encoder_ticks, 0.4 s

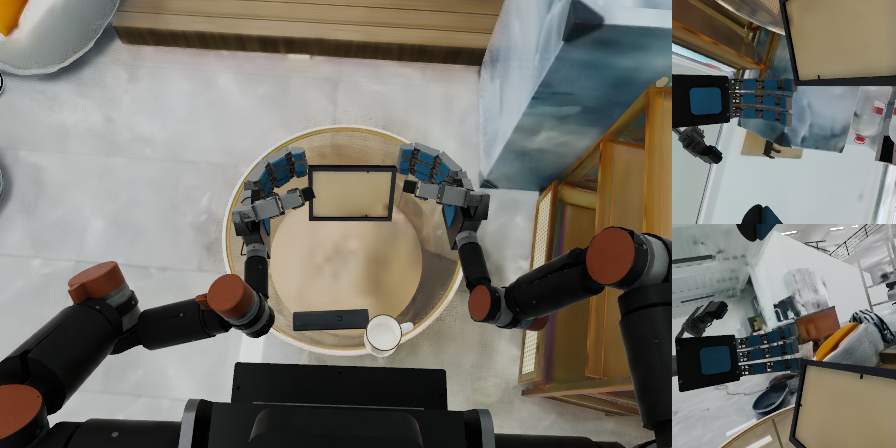R joints -8 89 113 88 -2 -78 72, 539 -126 274, 5 99 13, -63 -6 77, 120, tips -101 -41 148, -146 -177 140, -117 -195 137, -100 -229 127. L joints -133 -95 -19 90 36 -90 12, 525 80 263, 24 -97 9, 71 11 -69, 120, tips -103 43 145, -141 180 139, -110 195 139, -88 224 132. Camera 57 -5 1236, 37 2 -93, 3 -100 -1
1953,3064,3329,3055,2025,1155,2866,120,-101,-41,148,-146,-177,140,-117,-195,137,-100,-229,127,534,964,1833,3071,2460,1027,2187,120,-103,43,145,-141,180,139,-110,195,139,-88,224,132

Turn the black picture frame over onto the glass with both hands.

1952,3066,3330,3055,2026,1154,2866,120,-101,-41,148,-146,-177,140,-117,-194,138,-101,-231,126,575,950,1895,3012,2581,1053,2099,120,-103,43,145,-141,180,139,-110,195,139,-89,225,132
